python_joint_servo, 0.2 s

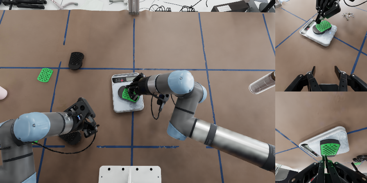R joints 28 -54 78 -32 104 193, 462 14 77, 23 61 -76, -94 35 0, 6. L joints -17 -102 -109 -123 -91 -26, 316 171 56, 22 -30 -93, -81 -59 0, 71. Camera 192 -21 786, 33 -1 -94, 0 -100 1
right.servo_j([0.493, -0.942, 1.370, -0.566, 1.815, 3.369])
right.gripper.move(0.006)
left.servo_j([-0.304, -1.783, -1.907, -2.148, -1.590, -0.452])
left.gripper.move(0.071)

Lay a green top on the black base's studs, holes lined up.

right.servo_j([0.491, -0.940, 1.358, -0.556, 1.813, 3.369])
right.gripper.move(0.000)
